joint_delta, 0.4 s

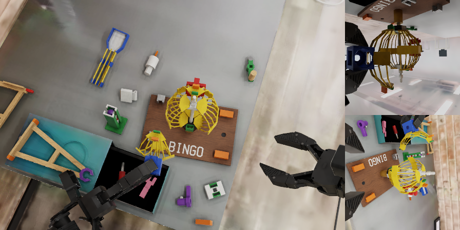R joints -99 -110 113 -145 -64 22 22, 351 -189 180, 44 69 -57, 84 -54 -1, 72. L joints -77 79 -138 -135 135 -22 -41, 325 89 154, 55 -83 5, -7 1 100, 40. Camera 154 42 1013, 33 0 -94, -1 -100 0

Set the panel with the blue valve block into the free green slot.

R500500500500500500500501 L524396546511556422522460
